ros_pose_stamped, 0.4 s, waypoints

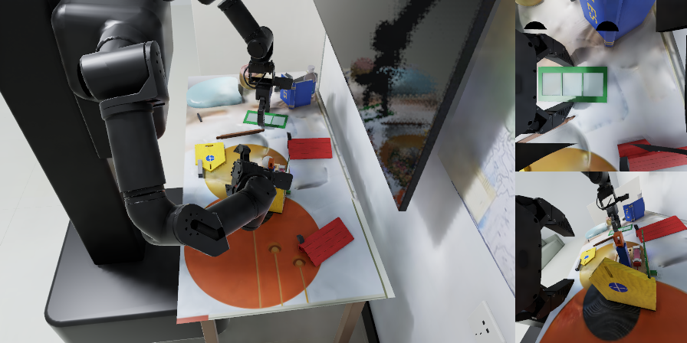R 196 4 138, -23 78 -58, -30 -62 -72, 104. L 344 425 -4, 0 0 -100, -31 -95 0, 90. Camera 194 -895 1032, 7 70 -71, 100 -9 0
right_pose: {position: {x: 0.1964, y: 0.0045, z: 0.1383}, orientation: {x: -0.885, y: 0.085, z: 0.173, w: 0.425}}
right_gripper: {position: 0.1042}
left_pose: {position: {x: 0.3439, y: 0.4255, z: -0.0037}, orientation: {x: -0.987, y: 0.158, z: 0.002, w: 0.001}}
left_gripper: {position: 0.0897}

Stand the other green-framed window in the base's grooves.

right_pose: {position: {x: 0.2150, y: 0.0090, z: 0.1902}, orientation: {x: -0.910, y: 0.040, z: 0.109, w: 0.399}}
right_gripper: {position: 0.0416}
left_pose: {position: {x: 0.3426, y: 0.4246, z: 0.0109}, orientation: {x: -0.987, y: 0.158, z: 0.002, w: 0.001}}
left_gripper: {position: 0.0486}
